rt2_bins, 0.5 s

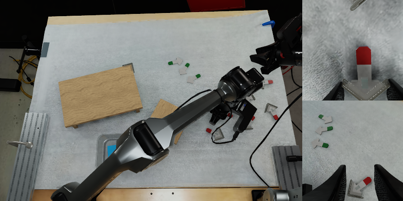R 428 -269 144, 43 59 -68, 72 -68 -13, 30. L 298 -171 15, 5 -4 -100, -82 57 -7, 44. Camera 18 48 837, 36 2 -93, -1 -100 -2

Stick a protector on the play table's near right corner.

0 128 128 128 128 128 128 182 138 148 162 114 135 149 255
